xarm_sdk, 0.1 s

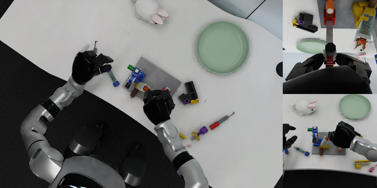R 360 -46 145, 77 -3 -64, 3 100 -1, 20, tips -10 60 133, -10 90 131, -47 33 64. L 359 165 149, 72 -55 -41, 48 -3 88, 30, tips 6 62 125, 8 99 131, 44 39 55. Camera 242 -26 1392, 6 4 -100, 50 -87 0
right.set_servo_cartesian([360.1, -46.4, 145.3, -179.5, 50.2, 178.5])
right.set_gripper_position(182)
right.move_thumb(-9.7, 60.4, 133.4)
right.move_index(-10.3, 89.7, 131.1)
right.move_middle(-46.7, 32.7, 64.2)
left.set_servo_cartesian([358.9, 165.1, 149.4, 115.3, 14.2, 59.1])
left.set_gripper_position(262)
left.move_thumb(6.0, 61.9, 124.8)
left.move_index(8.0, 99.5, 131.4)
left.move_middle(44.0, 38.6, 54.9)

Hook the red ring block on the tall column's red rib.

right.set_servo_cartesian([356.3, -46.7, 143.2, -178.3, 49.5, 179.2])
right.set_gripper_position(0)
right.move_index(-10.3, 89.8, 131.1)
left.set_servo_cartesian([358.9, 164.9, 149.4, 115.4, 14.2, 59.1])
left.set_gripper_position(298)
left.move_thumb(5.9, 62.2, 124.8)
